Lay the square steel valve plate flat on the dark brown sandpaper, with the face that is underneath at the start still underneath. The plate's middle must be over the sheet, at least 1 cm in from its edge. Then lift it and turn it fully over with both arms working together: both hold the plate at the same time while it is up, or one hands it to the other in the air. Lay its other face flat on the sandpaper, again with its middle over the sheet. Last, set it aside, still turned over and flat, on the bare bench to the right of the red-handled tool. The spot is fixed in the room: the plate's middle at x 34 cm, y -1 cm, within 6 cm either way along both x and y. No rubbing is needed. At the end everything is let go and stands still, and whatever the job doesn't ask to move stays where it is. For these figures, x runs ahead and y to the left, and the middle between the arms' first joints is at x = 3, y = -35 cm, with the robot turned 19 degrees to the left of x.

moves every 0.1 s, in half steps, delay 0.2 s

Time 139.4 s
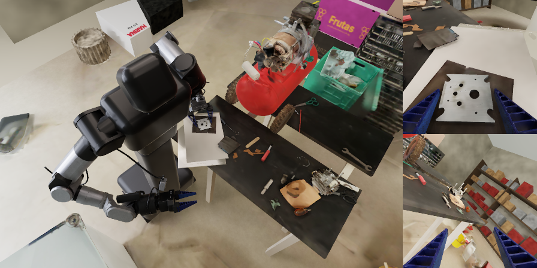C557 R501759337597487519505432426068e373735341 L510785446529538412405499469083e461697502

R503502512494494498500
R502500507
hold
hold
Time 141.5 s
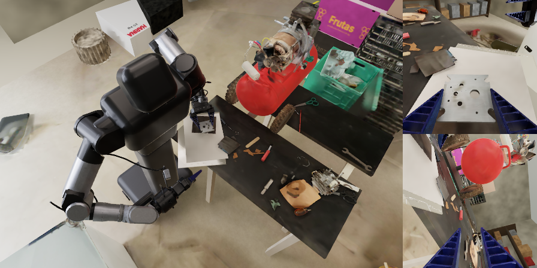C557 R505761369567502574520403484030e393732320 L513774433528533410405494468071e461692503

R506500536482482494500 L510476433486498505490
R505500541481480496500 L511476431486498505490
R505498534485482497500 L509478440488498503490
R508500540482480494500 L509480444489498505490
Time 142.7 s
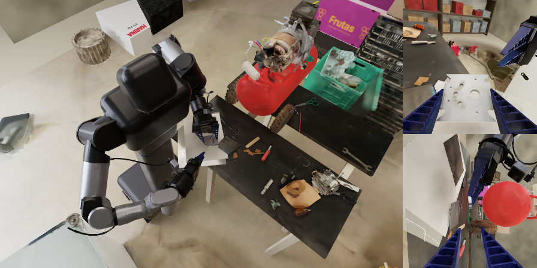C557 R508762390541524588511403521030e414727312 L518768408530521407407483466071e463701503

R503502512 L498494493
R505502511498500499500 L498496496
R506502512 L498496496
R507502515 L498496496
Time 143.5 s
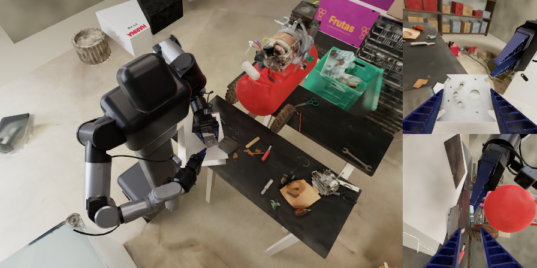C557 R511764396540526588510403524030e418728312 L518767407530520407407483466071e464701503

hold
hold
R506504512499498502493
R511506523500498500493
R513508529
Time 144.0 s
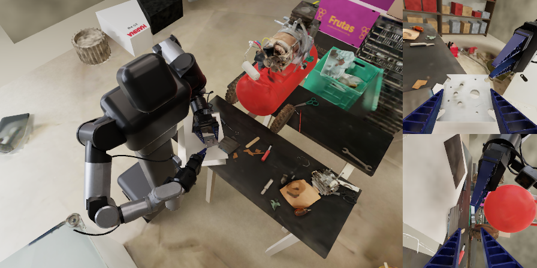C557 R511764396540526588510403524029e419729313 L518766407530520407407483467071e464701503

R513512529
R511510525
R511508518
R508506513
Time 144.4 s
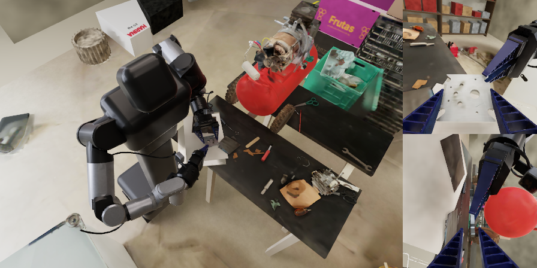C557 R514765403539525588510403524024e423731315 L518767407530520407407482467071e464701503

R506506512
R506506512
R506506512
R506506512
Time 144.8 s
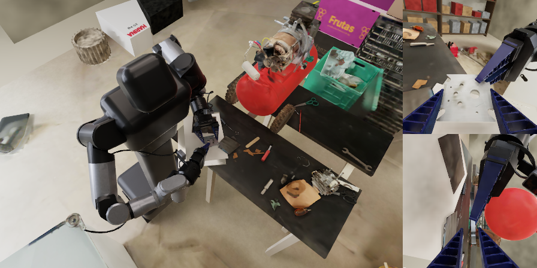C557 R515766406539525588510403524024e425732316 L518767407530520407407482467071e464701503

R504504508
R503502502499502502477
R501502498499502502477
R498500499500500500490
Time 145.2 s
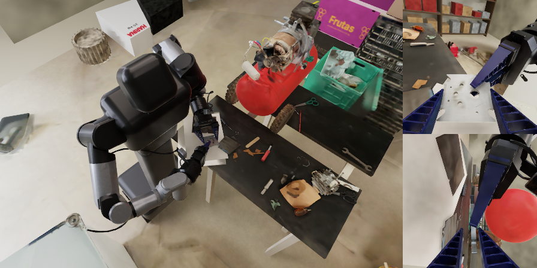C557 R516767408540526588510403524011e427732317 L518767407530520407407482467071e464701503

R498504499
R498506499
R498504499
R498504499
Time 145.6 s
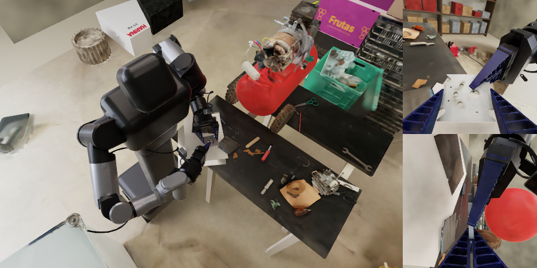C557 R516766408540526588510403524006e427732316 L517767407530520407407482467071e464701503

R498504499
R498504499
R498504499
R500504497
R500504497
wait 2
L501498498499498502531
L501498498499498502531
R500496503 L499504502500500500522
R502492504 L499506502
R502492504 L500504503
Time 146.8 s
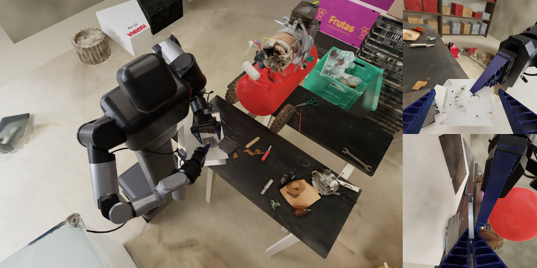C557 R516768407540527588511404524006e427732316 L518766407530519407407482467100e463701503

R500494503
R502496501
hold
hold
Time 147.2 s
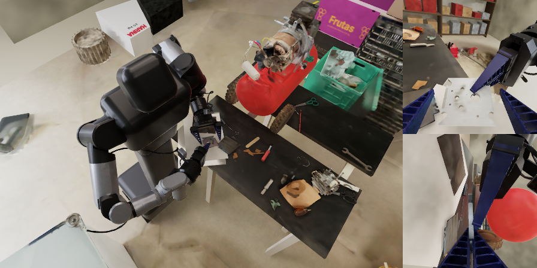C557 R516767408539526588511403524006e427732316 L518766407530519407407482467100e464701503

R501500498509506519496
R500500500517510537496 L500502500
R497500500528518563496
R497502500536524583496
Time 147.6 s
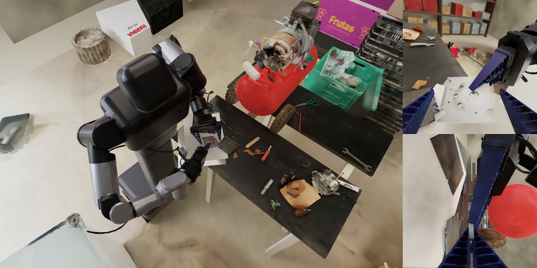C557 R516767408540526588521404518005e428730316 L518766407530519407408482466100e464701503

R496502502538524590496
R496502502541524592496
R497502500540526594496
R500506497540526594496
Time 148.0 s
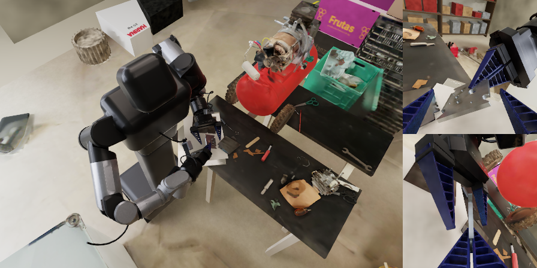C557 R516767408540525588574435485005e434722312 L518767407530520407408482466100e463701503

R498504499538526593496
R497506498540526594496
R500504497540526594496
R498506499540526594496
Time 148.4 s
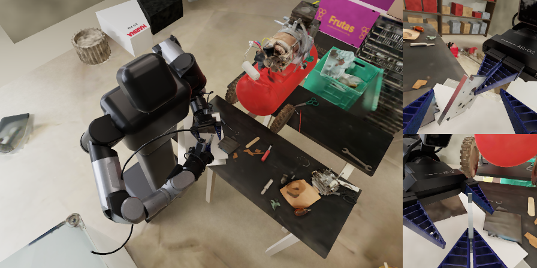C557 R516766408540525588588518455005e442714310 L518767407530519407408482466100e464702503

R498504499538526593496
R497504498540526594496
R500504497538524587496
R498506499535522580496
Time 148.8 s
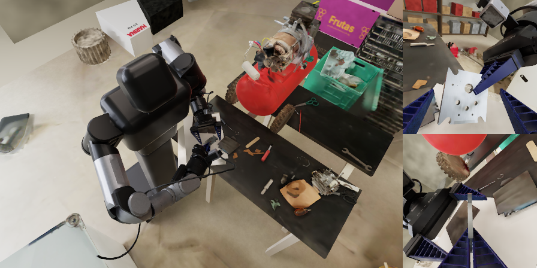C557 R516767408540526588548576456005e447709310 L518767407530519407408482466100e464702503

R498504499526518559496 L499500502500500500491
R497504498518512540496 L499500502500500500491
R498502499509504522496 L500500500500500500495
hold
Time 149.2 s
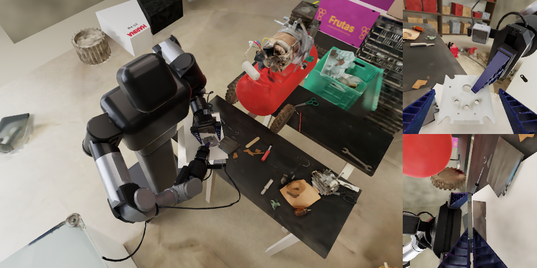C557 R516767408540526588492597475005e450707312 L518767407530519407407482466093e463702503

Re492508497
Re490510497
hold
hold
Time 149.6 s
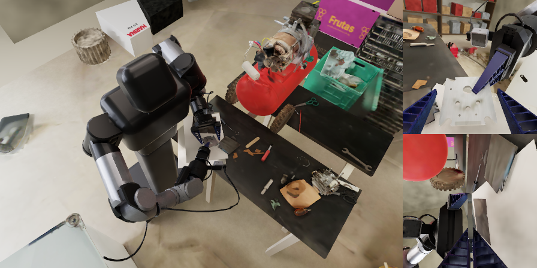C557 R516767408539526588489597476005e451707312 L518767407530519407407482466092e463702503

hold
hold
hold
hold
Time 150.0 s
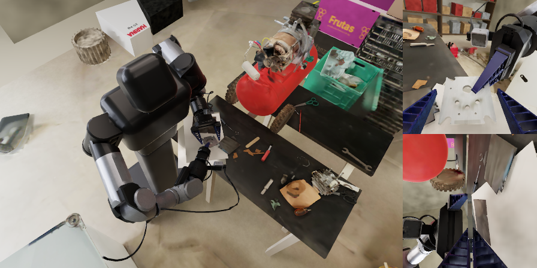C557 R516767408539526588490597476005e450708312 L518767407530519407407482466092e463702503

hold
hold
L497504500500500500464
L496508499500500500464
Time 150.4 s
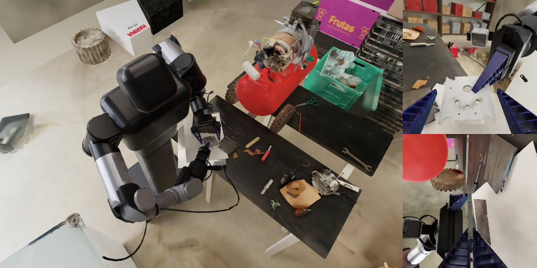C557 R516767408539526588489597476005e450708312 L518767407530519407407482466092e463702503

L497506500500500500478
L498504499500500500487
L498502499500500500487
L499502502500500500487
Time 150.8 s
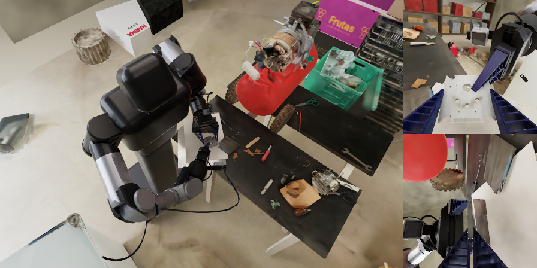C557 R516768408539526588490596476005e450708312 L517767407530519407408482466071e463702503

R500498500500500500525
R500498500500500500525
R500500500500500500518
hold
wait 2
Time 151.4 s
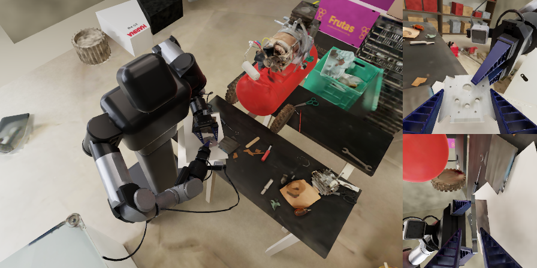C557 R516767408539526588490597476029e450708312 L517768407530520407408482466071e463702502

hold
R494500491
R490496480
R482490464
R477484453e462486474
R474482444e454484471 L500502507
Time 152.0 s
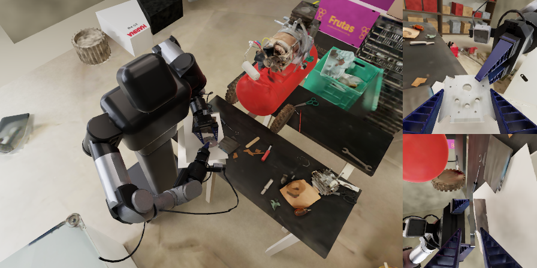C557 R515766404539526588489597476029e448707310 L517768407530520407408482466071e463702502

R474478441 L498504516503500500490
R477484451 L497510520
R475486449 L494514532507500498490
R471482444 L492518548510500497490
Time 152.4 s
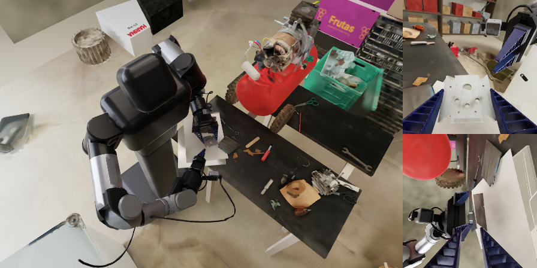C557 R510763393539526588489597476029e440703305 L517768408530520407408483466071e462701502

R478486449 L493518547510498497490
R481488461e465496490 L493518554511500495490
R483490463e464500491 L490522565512500497490
R487490463 L490526567514498498490
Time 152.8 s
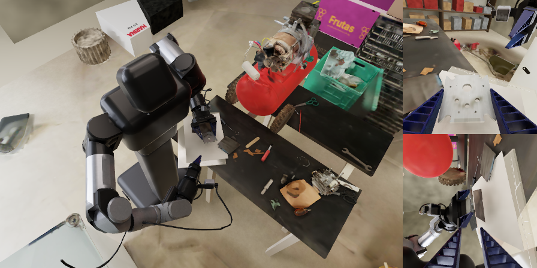C557 R505760383539526588489597476029e433698302 L515770416531523408407487466071e461698502

R490492473 L489524569512498497490
R491496481 L489524572514500495490
R493496485 L489526572514500495490
R497498490 L489526562511498495490
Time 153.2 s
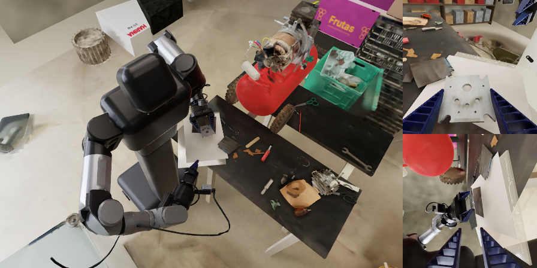C557 R502758376539526588489597476029e428698300 L513774429532530410407493465071e459694501

R499500494 L492526551510498497490
Re490508500 L495520541508500499490
Re490510500 L498516533506500499490
L499510519
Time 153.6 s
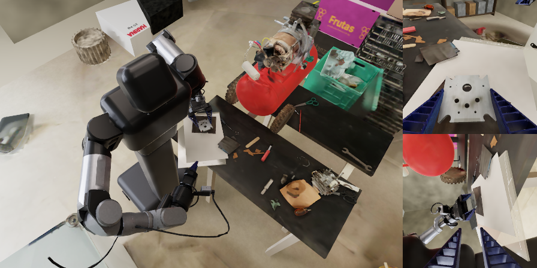C557 R501757375539526588489596476029e427697300 L510779441533535412407498464071e458693501

L499512514503500500490
L501514513
L499516514504500498490
L499514512
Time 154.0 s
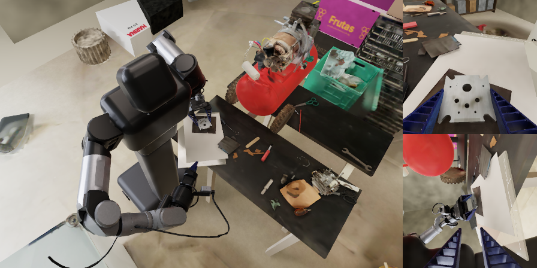C557 R501757375539526588489597476029e426698300 L510781444533536413407499464071e458694501

L500512510
L501514506
L499516504
L499512502
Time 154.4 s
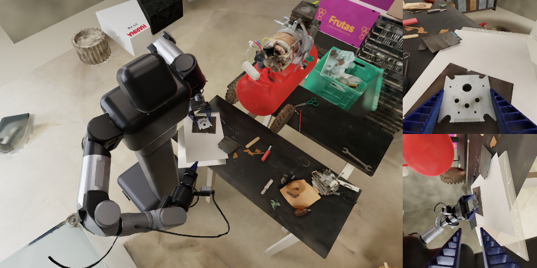C557 R501757375539526588489597476029e426698300 L510783446533537413407500464071e458695501

L499506502502500501514
L499502502502500501513
L499502502502500501510
L498504503
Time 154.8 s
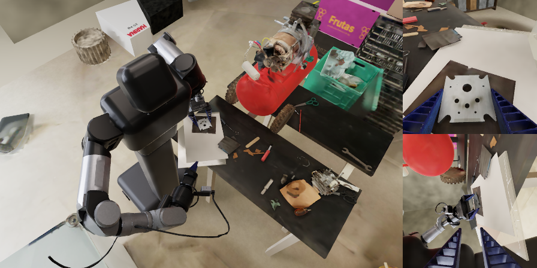C557 R501757375539526588489597476029e426698300 L510784446533537413407501464082e458697501

L498504503
L498502503
L498502503
hold
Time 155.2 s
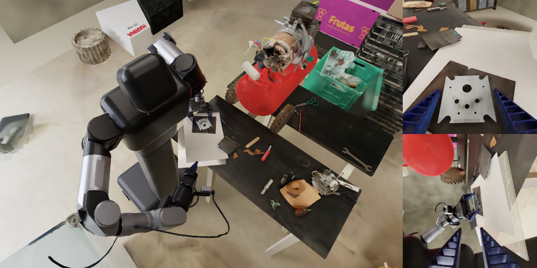C557 R501757375539526588489597476029e426698300 L510784446533537413407500464083e458696501

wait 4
L500504500500498500500
L500506497
L500504497500498500473
L502500497498498499473
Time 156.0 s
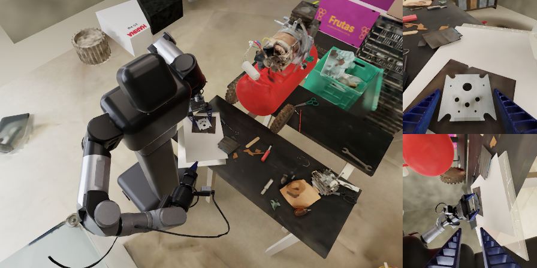C557 R501757375539526588489597476029e426698300 L510785446533538414407500464083e458696501

L502500497500498500485
L501500498500500500487
L501500498500500500487
L501500498500500500487
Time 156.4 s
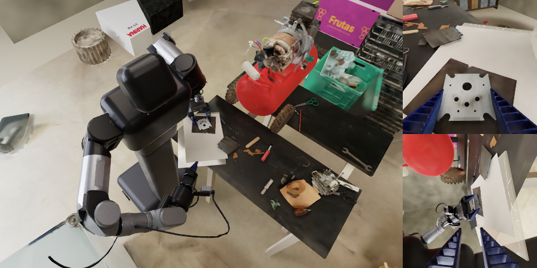C557 R501757375539526588489597476029e426698300 L510785446534538414407500463070e458696500

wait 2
L501488498
L501476498
L515464479498498499490
L531460461
L537468446497496498490
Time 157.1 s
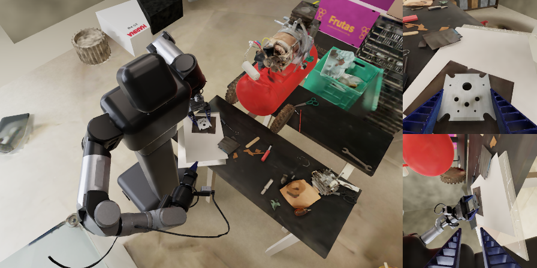C557 R501757375539526588489597476029e426698300 L511782445535539415408500462070e457694500

L541480444498496499490
L541486438498496499490
L542488436497496498490
L540490435497496498490
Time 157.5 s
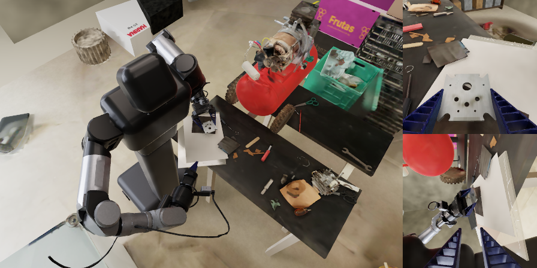C557 R501757375539526588489597476029e426698300 L519779434538539416409500459070e458693501

L540490435498496499490
L525490456
L525490456496498499490
L536496447
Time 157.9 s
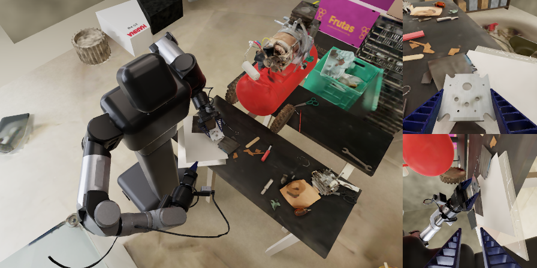C557 R501757375539526588489597476029e426698300 L526778424541539417410501456070e461698502

L540488432497498498490
L524490458
L522490457496498499490
L535496449499496502490
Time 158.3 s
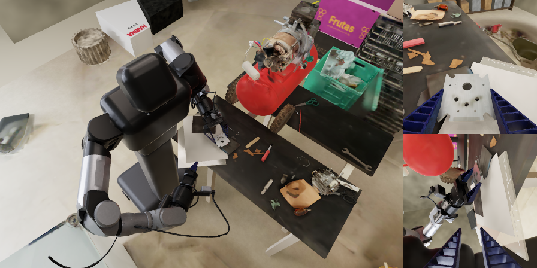C557 R501757375539526588489597476029e426698300 L533778415543539419412501453070e467704504

L540488432496496499490
L523488455
L522490457
L533496448500496500490
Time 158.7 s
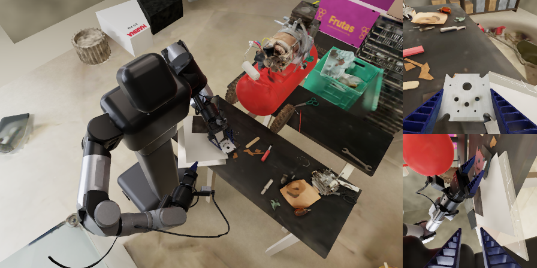C557 R501757375539526588489597476029e426698300 L540778405546538420413500450070e475711504

L540490432
L522488454
L524490458497498498490
L533496448497494500490
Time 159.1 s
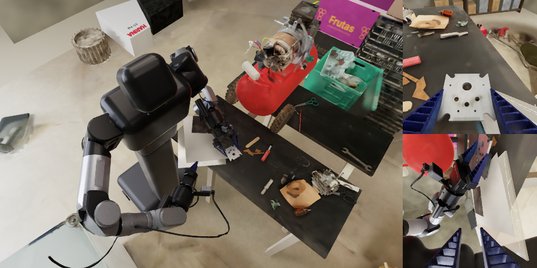C557 R501757375539526588489597476029e426698300 L546778396548539421414501448070e485720503

L540492435
L522494459
L524496461498498499490
L534502450500494500490
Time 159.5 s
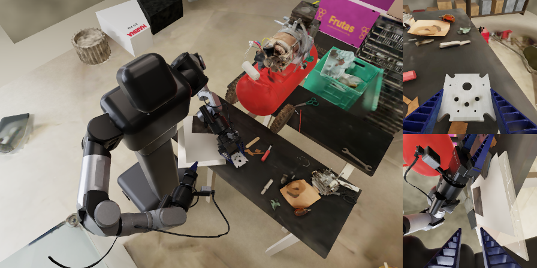C557 R501757375539526588489597476029e426698300 L553777385550538422416500446070e497729498

L542494436
L522496459
L520504465498498499490
L523514465
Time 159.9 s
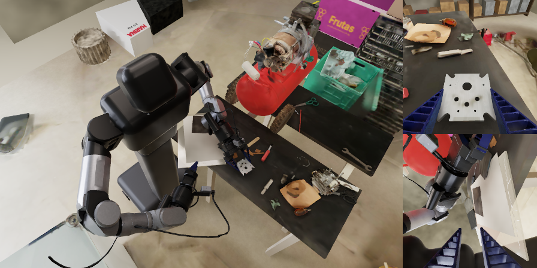C557 R501757375539526588489597476029e426698300 L559778377552538424418500443070e504735492

L524510463498498499490
L519510471
L507504483
L504508491
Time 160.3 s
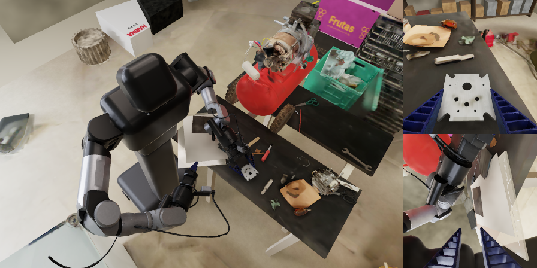C557 R501757375539526588489597476029e426698300 L564781370554538425419501442070e508740485

L503514492499498502490
L503514492
L503512492
L504510495
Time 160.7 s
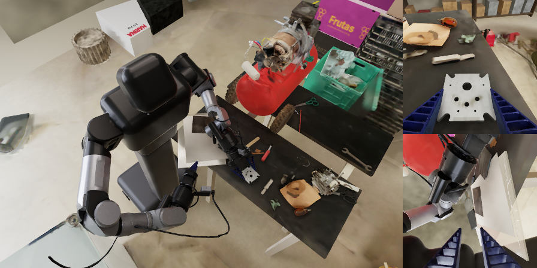C557 R501757375539526588489597476029e426698300 L565783369555538425419500441070e508742483

L501510496
L500510497
L500508497
hold
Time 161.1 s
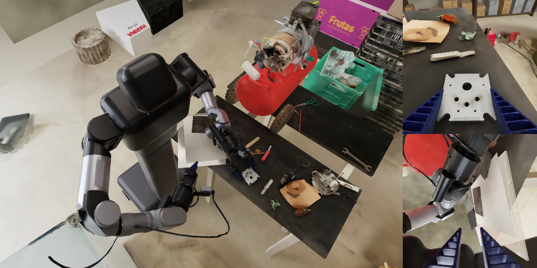C557 R501757375539526588489597476029e426698300 L566786368555538425419500441070e507744482

hold
L500496497
L500496497
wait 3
L500498500500500500519
L500496500500500500519
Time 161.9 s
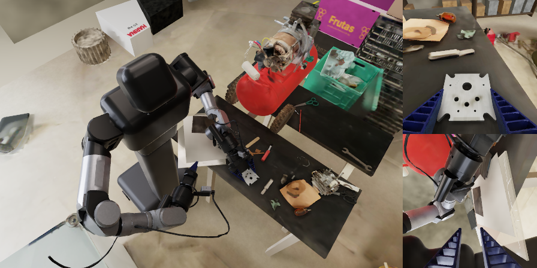C557 R501757375539526588489597476029e426698300 L565787368554538425419500441070e507744481

L502488501500500500529
L502482501501500498517
L495464506501500498509
L489452515
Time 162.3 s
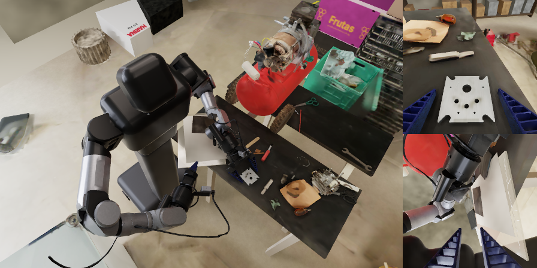C557 R501757375539526588489597476029e426698300 L565785368554538425419500441099e507743482

L482450524
L479452529
L482466524
L489478519
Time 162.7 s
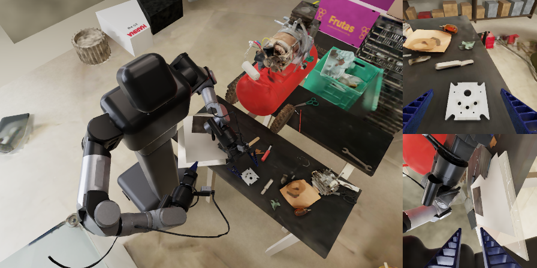C557 R501757375539526588489597476029e426698300 L563774372555537425419500441103e508739487

L495492511
L498500506
L499504504
L499504502
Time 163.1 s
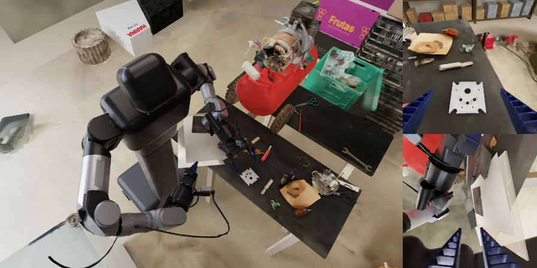C557 R501757375539526588489597476029e426698300 L561771374555537425419500441103e508737490

L499502502
hold
hold
hold
hold
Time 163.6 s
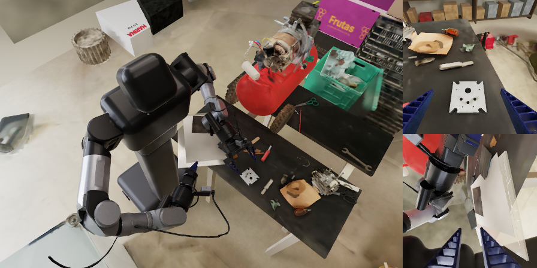C557 R501757375539526588489597476029e426698300 L561771374555537425419500441103e508737490

hold
hold
hold
hold
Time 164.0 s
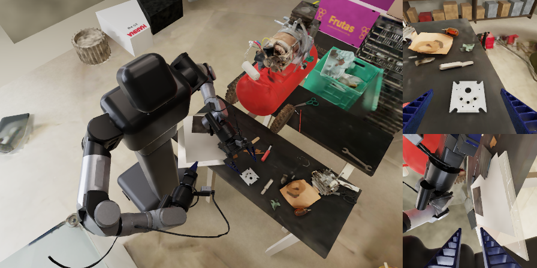C557 R501757375539526588489597476029e426698300 L561771374555538425419500441103e508737490

hold
hold
hold
hold
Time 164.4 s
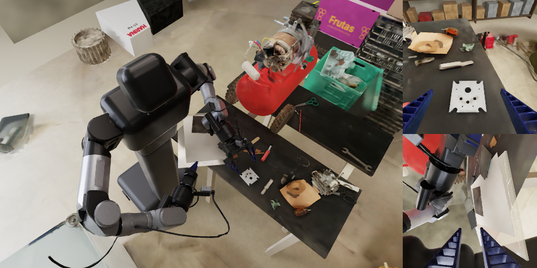C557 R501757375539526588489597476029e426698300 L561771374555538425419500441103e508737490

hold
hold
hold
hold
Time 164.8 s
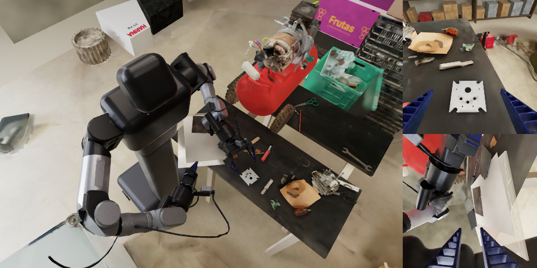C557 R501757375539526588489597476029e426698300 L561771374555538425419500441103e508737490

done
